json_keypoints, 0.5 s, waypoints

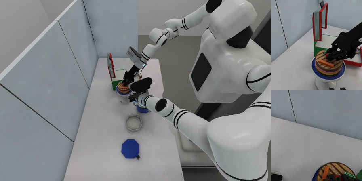R 450 -94 165, 59 28 -76, 42 -91 0, 18. L 394 8 175, 38 -67 -64, -87 -50 0, 16. Camera 375 431 730, 0 -64 -77, -100 -1 0
{"right": {"points": [378.9, -127.3, 256.4, 441.5, -76.9, 165.3, 457.6, -111.3, 165.2]}, "left": {"points": [348.5, 88.2, 251.7, 378.3, -0.7, 174.7, 409.4, 17.1, 174.6]}}

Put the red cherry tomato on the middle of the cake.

{"right": {"points": [378.1, -127.4, 255.1, 438.3, -70.2, 164.5, 460.8, -118.3, 164.6]}, "left": {"points": [348.2, 88.2, 251.5, 378.2, -0.6, 174.5, 409.0, 17.0, 174.4]}}
